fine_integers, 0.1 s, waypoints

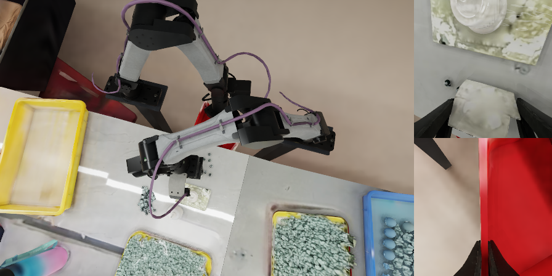R -5 19 -56, 27 15 -95, 82 -56 14, 5. L 217 -27 30, 2 34 -94, 14 -93 -33, 58. Camera 268 38 745, -23 -6 -97, -26 97 0
-491,1904,-5620,-27272,-14768,-4848,500,21722,-2652,2984,-27932,-1914,-670,5827

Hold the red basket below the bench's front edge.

-495,1902,-5653,-27222,-14849,-4815,0,21715,-2654,3234,-28012,-1898,-748,1704
